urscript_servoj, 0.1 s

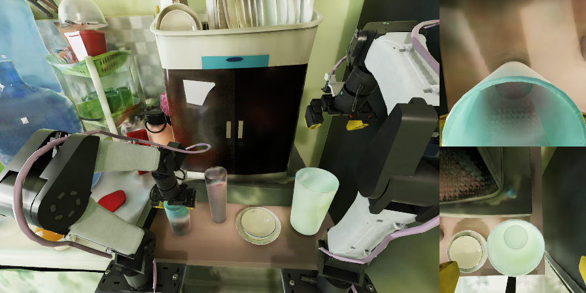R joints -12 77 96 -84 -7 -12, 272 -270 386, 45 2 -89, 2 -100 -1, 94. L joints -13 68 32 -40 -3 -13, 211 189 123, 26 0 -97, 0 -100 0, 81. Camera -247 -6 633, 85 8 -52, 7 -100 -4
servoj([-0.2153, 1.3413, 1.6835, -1.4589, -0.1205, -0.2110]) # right
rq_move(0) # right
servoj([-0.2296, 1.1893, 0.5669, -0.6955, -0.0607, -0.2239]) # left
rq_move(36) # left

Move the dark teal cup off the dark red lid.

rq_move(43) # left
